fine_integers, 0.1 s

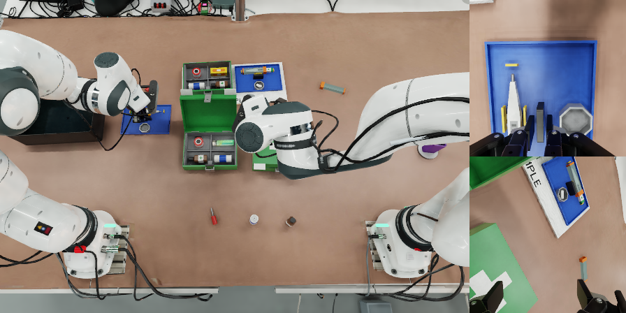R 344 -109 190, 54 -30 -78, 70 -36 62, 89. L 446 401 27, 0 0 -100, -100 0 0, 19. Camera -99 25 1034, 35 1 -94, 0 -100 -1
34410,-10855,19019,21585,13087,4386,8877,44573,40072,2709,-22231,22196,-87,1860

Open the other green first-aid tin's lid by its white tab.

24851,-6822,14666,19573,16086,5845,8944,44582,40060,2709,-22226,22182,-89,1909
